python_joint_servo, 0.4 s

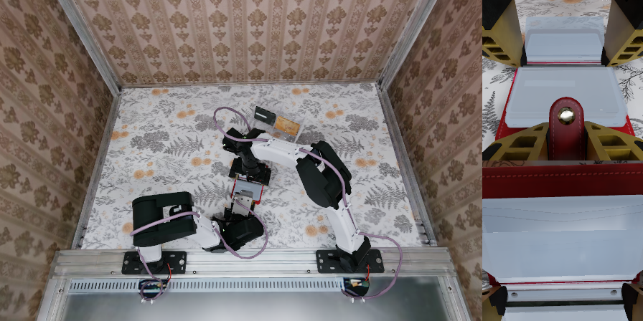R joints 47 124 93 -58 -1 61, 280 -2 22, 0 3 -100, -25 -97 -3, 84. L joints -78 106 30 29 -56 -40, 199 18 18, 88 -20 -42, -24 -97 -3, 21. Camera -166 -1 954, 49 3 -87, 0 -100 -3
right.servo_j([0.812, 2.159, 1.629, -1.014, -0.019, 1.067])
right.gripper.move(0.084)
left.servo_j([-1.364, 1.852, 0.519, 0.504, -0.973, -0.697])
left.gripper.move(0.021)

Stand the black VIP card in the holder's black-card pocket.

right.servo_j([0.784, 2.180, 1.687, -1.051, -0.020, 1.039])
right.gripper.move(0.078)
left.servo_j([-1.364, 1.852, 0.520, 0.504, -0.973, -0.692])
left.gripper.move(0.000)
